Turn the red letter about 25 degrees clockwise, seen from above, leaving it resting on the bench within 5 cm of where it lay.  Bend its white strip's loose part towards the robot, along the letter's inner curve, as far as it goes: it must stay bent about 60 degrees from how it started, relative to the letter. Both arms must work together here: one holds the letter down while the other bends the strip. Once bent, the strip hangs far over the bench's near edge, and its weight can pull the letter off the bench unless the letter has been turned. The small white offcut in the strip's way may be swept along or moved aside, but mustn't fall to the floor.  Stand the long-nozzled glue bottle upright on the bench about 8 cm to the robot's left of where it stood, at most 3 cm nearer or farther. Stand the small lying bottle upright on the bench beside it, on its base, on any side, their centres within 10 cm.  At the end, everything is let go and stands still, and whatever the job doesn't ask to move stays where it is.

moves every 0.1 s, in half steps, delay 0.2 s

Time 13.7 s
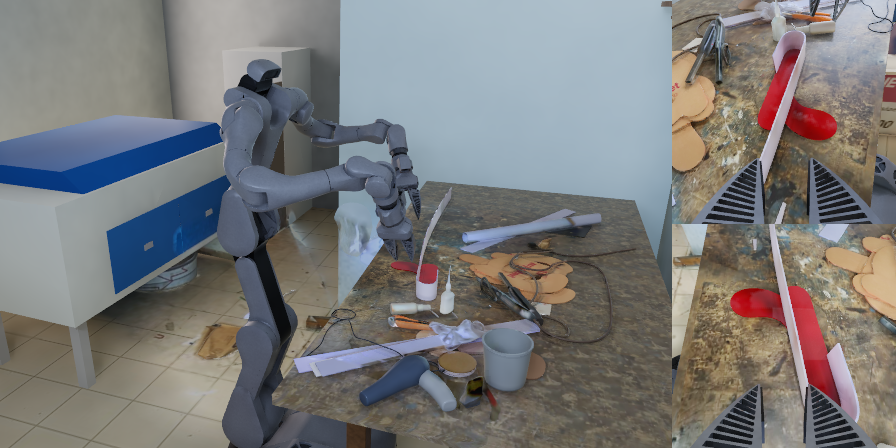C520 R555682677525587543593492464040e451621632 L569679755511575435401510494044e490612862 E500530

B521506500
B516505500
B512504500
B507503500
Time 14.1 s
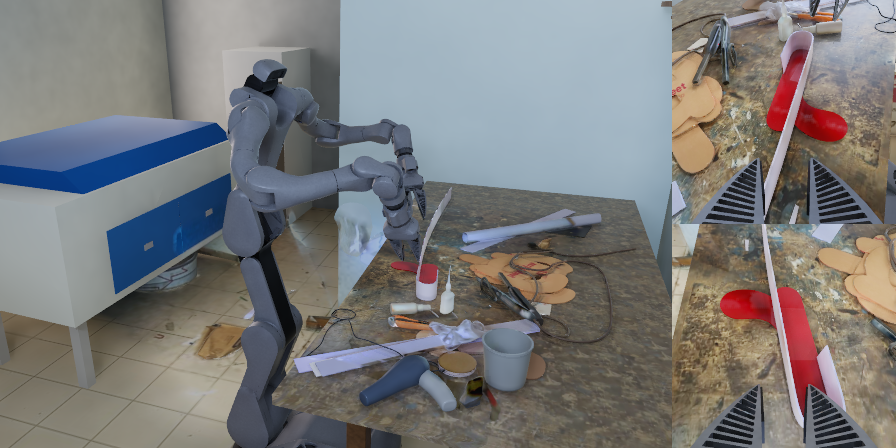C520 R560682676525587543593492464040e455621632 L574679755511575435401510494044e495612862 E500530

hold
hold
hold
hold
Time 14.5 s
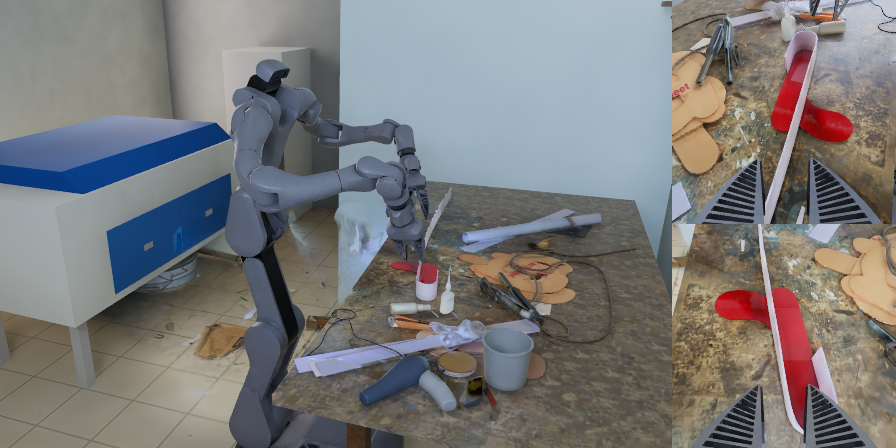C520 R561682676525587543593492464040e458622632 L575679755511575435401510494044e499612860 E500530

R506518510501492504500 L503520480500508504500
R513534521503484507500 L505538459499516509500
R522538528503482507495 L519536449499518509500
R525538529503482507495e561486519 L527530448500516504500e583486460
R522536528503484507500e558478516 L529522454499514503500e573486462
R529526514501492502500 L531524464500510500500
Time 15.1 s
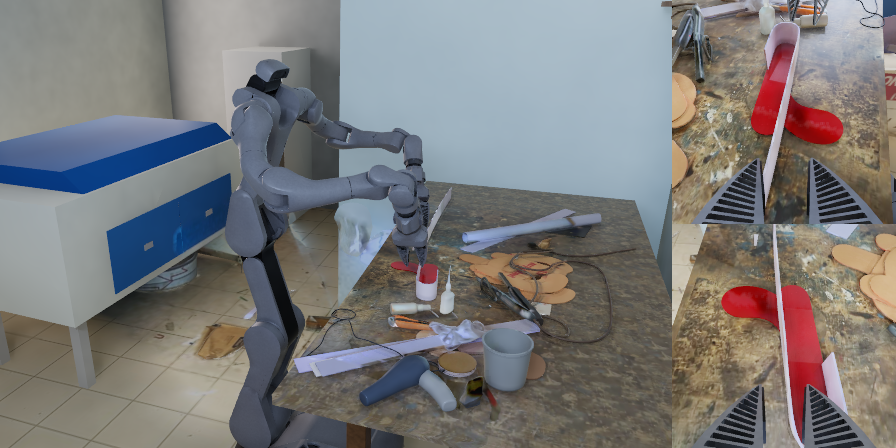C520 R561692682512587547597500475035e465622636 L573691745496576435400501507044e509612855 E500530

R522530517500496500500 L523526467499506498500
R509536518501496502500 L513526469498504501500
R505532513e518488501 L505524474498504501500e526502479
R503522507e512480493 L506514483e522490489
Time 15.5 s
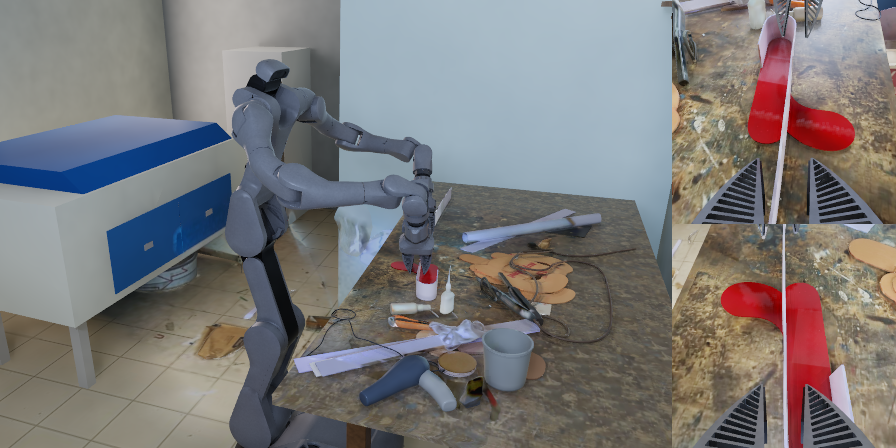C520 R566698685509587548598501480035e472621638 L576698739491576435401499512044e518613849 E500530

R513504495 L512508491
R510508498 L508512493
R502516506 L501516491
R500516506e509488496 L501514493
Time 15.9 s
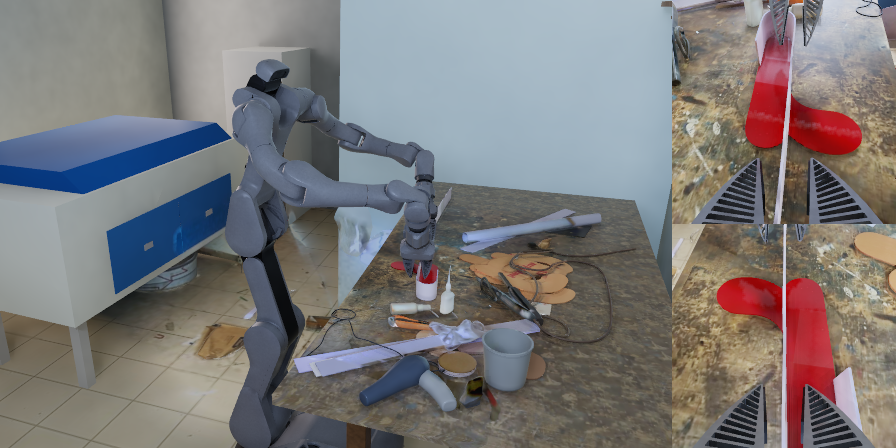C520 R566702686509587548598501480035e473619638 L576701737491575435401499513044e521613847 E500530

R498516505e508484493 L501512493e510494494
R509502494 L503510492e513492495
R507504497 L507506497
R503510501 L505506496
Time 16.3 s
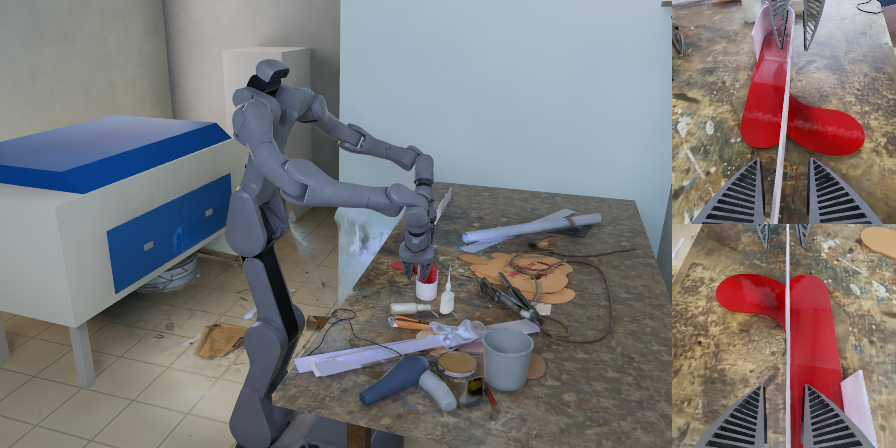C520 R566705687508587549598501480035e474618638 L575704736491575435401499513044e521614846 E500530

R501510504 L500508496
R499508503e507488497 L502504495
R498506501e507488495 L503502497
R509494494
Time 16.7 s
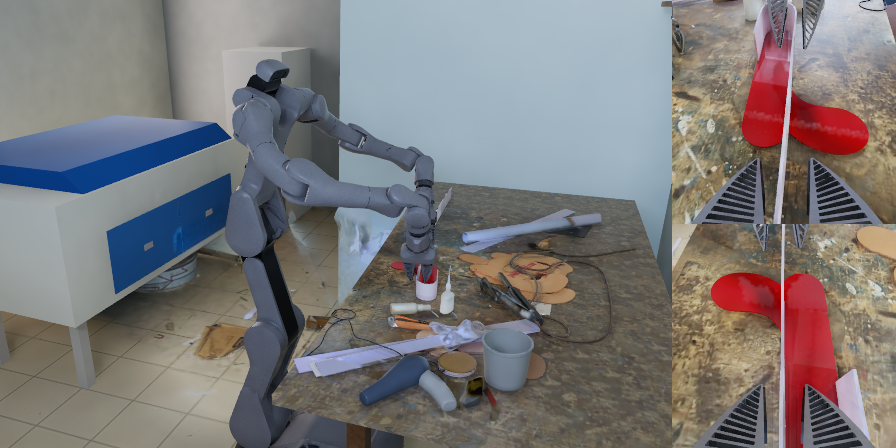C520 R565707688508587549598502480035e475618638 L576705735491575435401499513044e522613846 E500530

R506496498
hold
hold
hold
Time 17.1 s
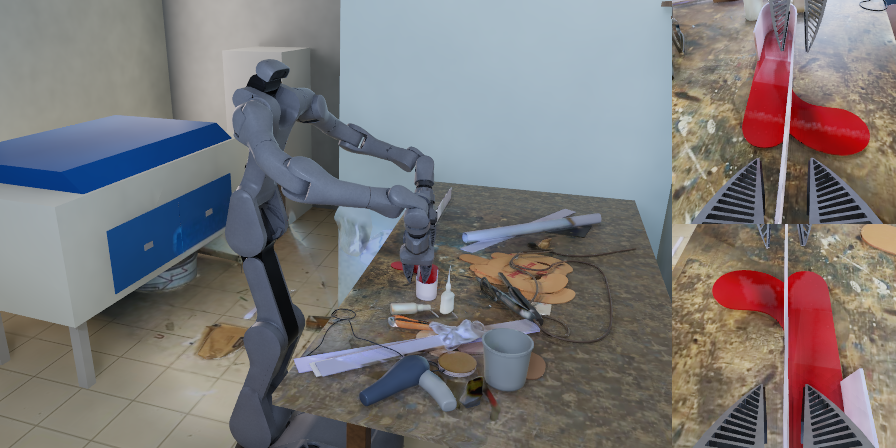C520 R566706687508587548598502480035e475617638 L576705735491575435401500513044e522614846 E500530

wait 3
R502498499500498500465 L500500500501500502465
R502498499500498500465 L500500500501500502465
R500500500500500500487 L500500500500500500486
hold
hold
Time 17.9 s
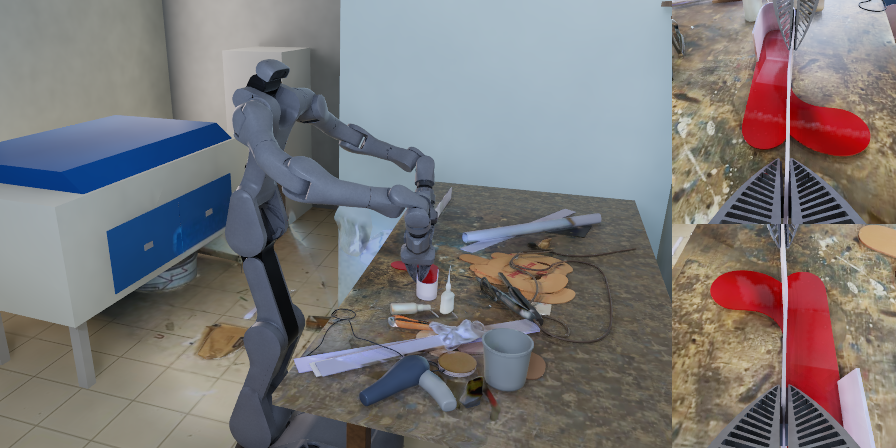C520 R566706687508587549598501481003e475617638 L576705735491575435401499513007e522614845 E500530

hold
hold
hold
R500502500498506501497 L497500499500498500500
R502502499498512501497 L495500498500496500500
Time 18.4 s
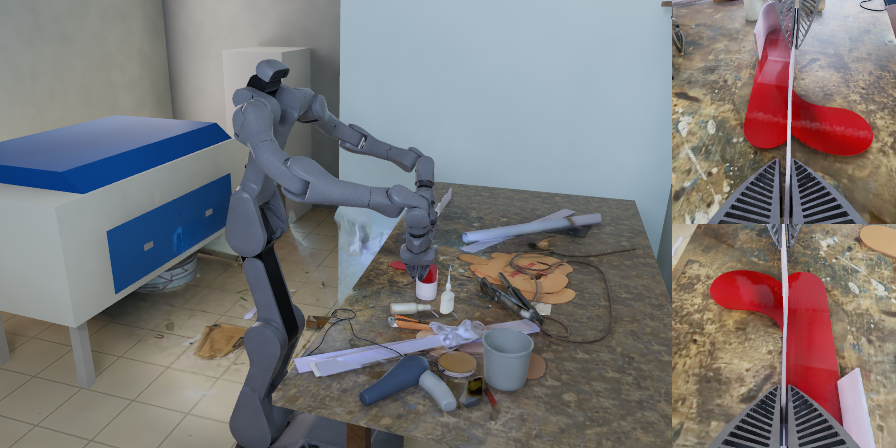C520 R566706687508587549598501481003e474617637 L576705735491575435401499513008e522614846 E500530

R500500500500520500497 L488502498499492503500
R499500498500524500497 L483502496499488503500
R497502497501526502497 L477504496499486503500
R499502496501528502497 L473506496499484503500
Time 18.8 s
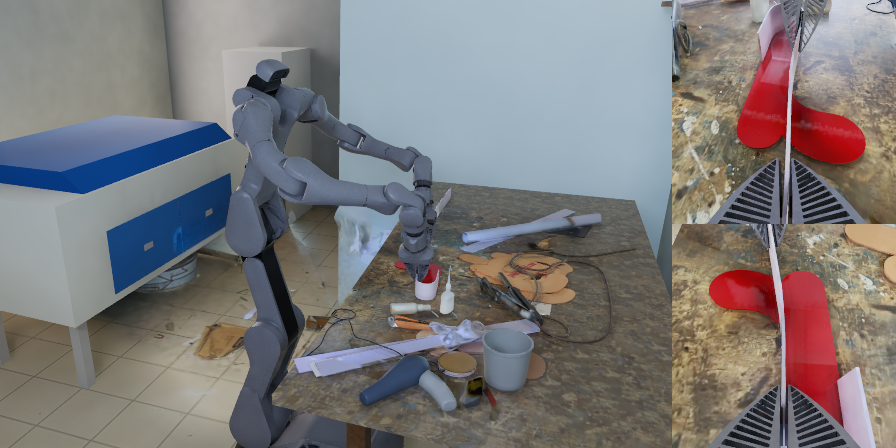C520 R567706687515587546595501468003e471617635 L576705734496575434400501507008e519614848 E500530

R497504499500528500497 L473508498499484503500
R496504500500528500497 L471508497500486504500
R493504499501526502497 L471508497500486504500
R495504498501522502497 L473506496499484503500
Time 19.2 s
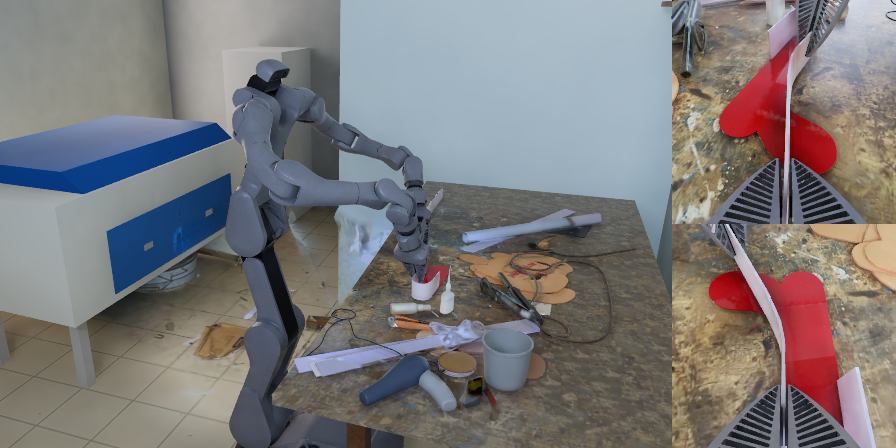C520 R568706687524587543586501449003e466618633 L574704733504574433400501496008e514614851 E500530

R497504499500516500497 L472508494499484503500
R497504499500512500497 L467508494498486505500
R498502501501506502497 L469506493497486503500
L471506492499484503500
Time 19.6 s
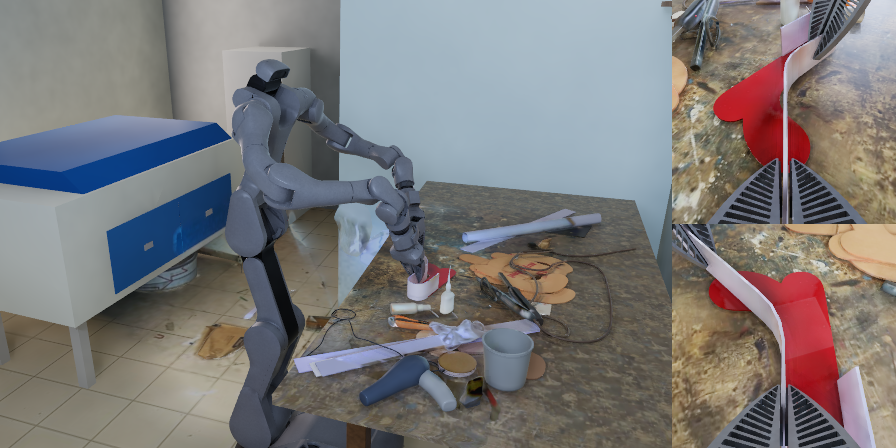C520 R568706687529587540579501439003e463620633 L571704732512573433401501484008e508616854 E500530

L468508491498484505500
L473504491497486503500
L479504496499492503500
L481504495499492503500
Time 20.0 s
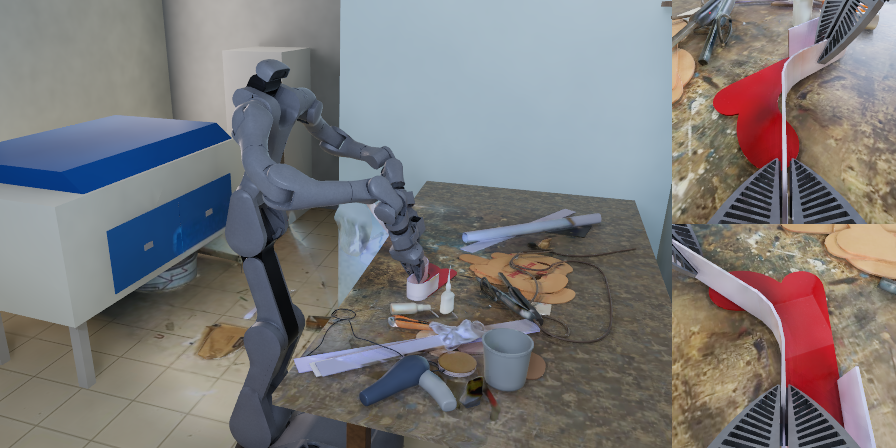C520 R567706687529587539579502438003e462620633 L569705731519573434404501472008e503619855 E500530

L485502495498490501500
L482502492497492503500
L482502492497492503500
L484500493499490503500
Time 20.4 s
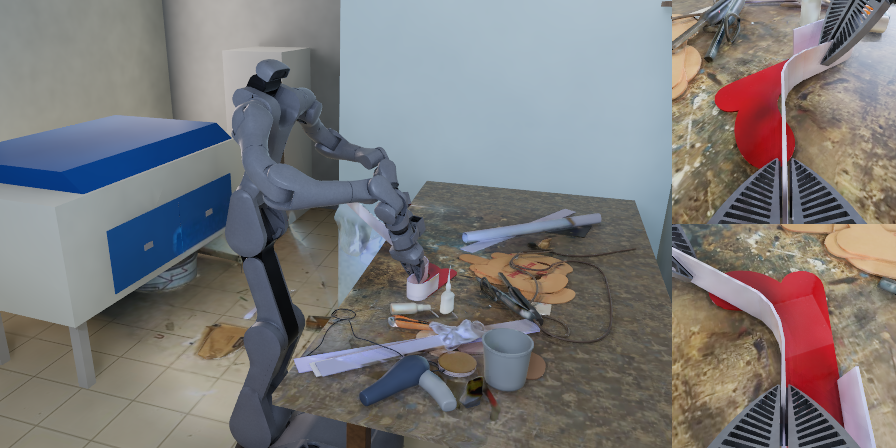C520 R567706687529587539578502438003e463620633 L567705731523572435406500467008e498622855 E500530

L483502494499494503500
L487502494499496503500
L489500494
L489500494
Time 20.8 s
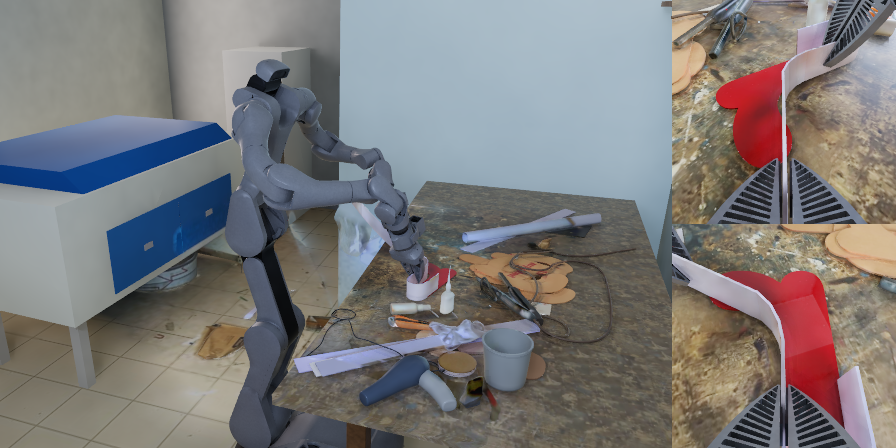C520 R567706687529587540578502438003e463620633 L566705730527572436408500462009e496624855 E500530

L490500496
L491500495
L491500493
L491498495
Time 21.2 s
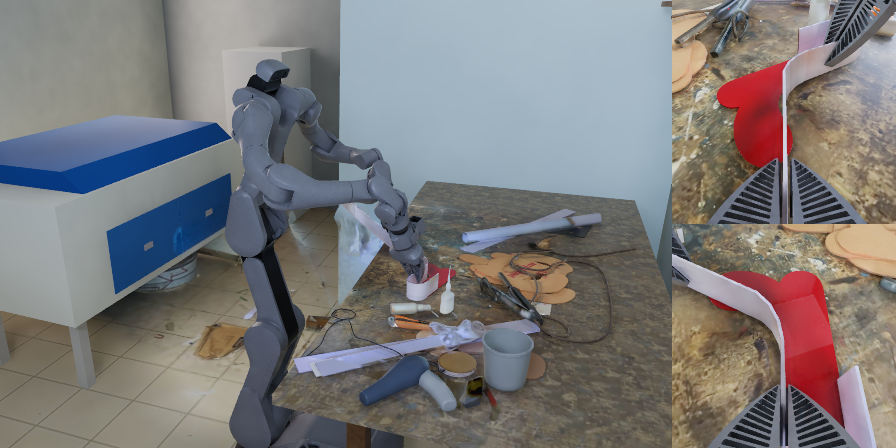C520 R567706687529587540578502438003e463620633 L566705731527572436408500461009e495625855 E500530

L491498495
L491500493
L491500493
L491500495
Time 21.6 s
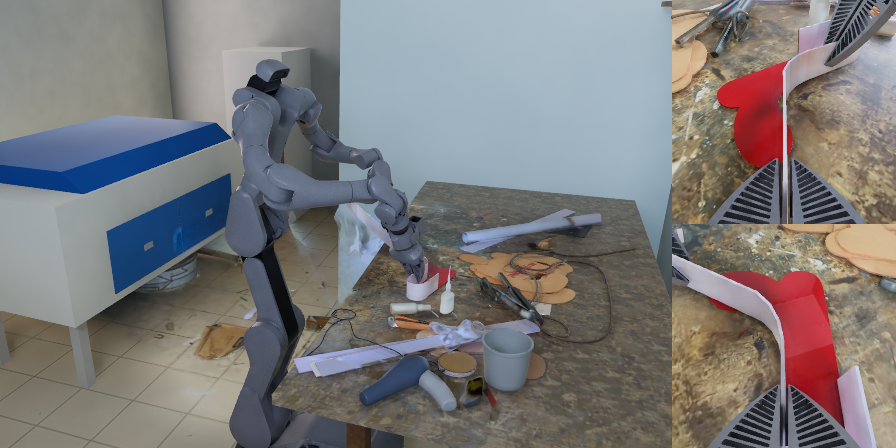C520 R567706687529587540578502438003e463620633 L566705731527572436408500461009e495625855 E500530

L491500495
L491500495
L491500495
L491500495
L493500494
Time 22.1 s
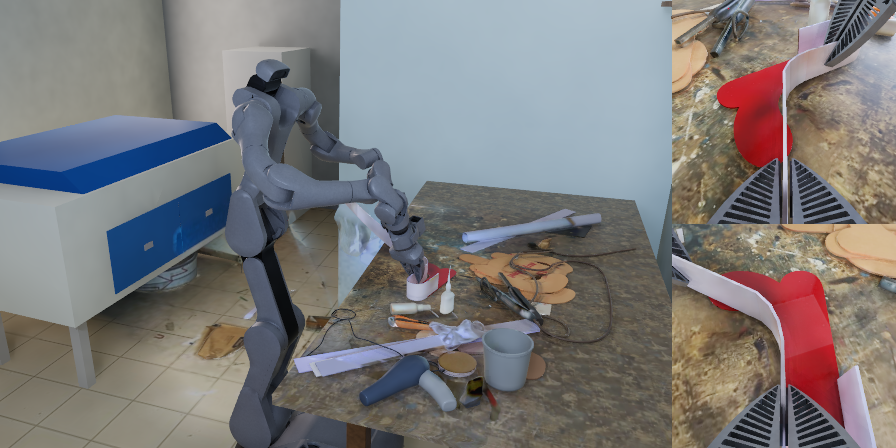C520 R567706687529587540578502438003e463620633 L566705731527572436408500461009e495625855 E500530

L493500494
L494500496
L494500496
L494500496
